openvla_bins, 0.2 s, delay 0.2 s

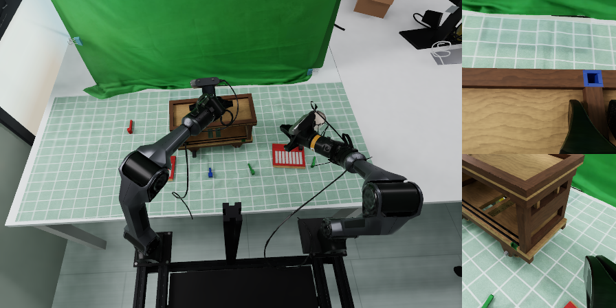R 188 -90 931, -62 -38 68, 71 -65 28, 0. L -72 -177 948, -8 -21 97, 99 -12 6, 25. Camera 951, 1 -48 -88

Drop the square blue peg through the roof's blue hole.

128 128 128 128 128 128 0 128 130 118 128 128 128 66
